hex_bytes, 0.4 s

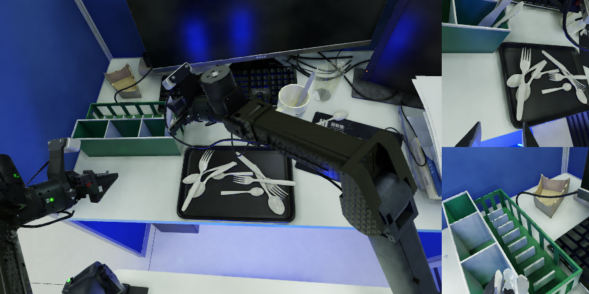R -171 539 431, -83 36 42, 50 18 85, 2. L -280 517 235, 51 63 59, 85 -47 -24, 30. Camera 723, -8 87 49, 100 9 0

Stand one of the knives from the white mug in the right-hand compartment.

77681882D800800800FFF800800800800800800A9A
